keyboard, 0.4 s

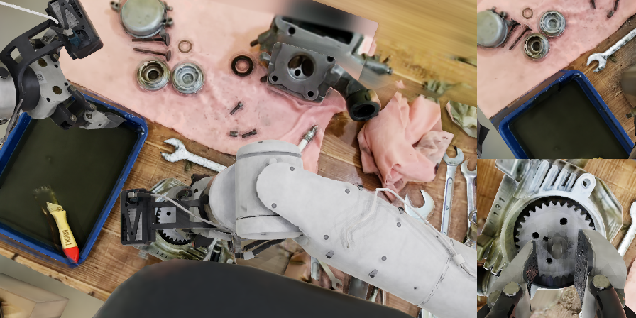R -80 919 94, -48 88 -2, -4 0 100, 29. L -184 811 263, 59 73 34, 50 0 -86, 120. Camera 1044, 0 98 19, 100 0 0

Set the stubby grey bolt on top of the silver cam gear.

R> d12 r72
